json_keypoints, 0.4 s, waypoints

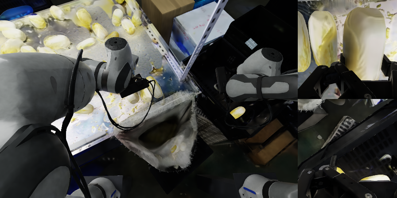R 478 -262 74, 5 5 -100, 100 -1 5, 88. L 484 233 112, 0 -1 -100, -42 91 -1, 57. Camera 132 140 830, 38 -1 -92, -2 -100 0
{"right": {"points": [471.5, -267.9, 193.9, 424.3, -261.1, 71.3, 531.7, -262.0, 77.1]}, "left": {"points": [483.7, 234.5, 231.7, 467.7, 268.5, 111.4, 499.9, 198.3, 112.1]}}

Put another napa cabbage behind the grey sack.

{"right": {"points": [493.3, -320.7, 174.5, 451.3, -300.4, 51.6, 554.0, -331.9, 58.4]}, "left": {"points": [486.6, 229.0, 186.4, 478.8, 245.6, 66.4, 494.6, 212.4, 66.4]}}
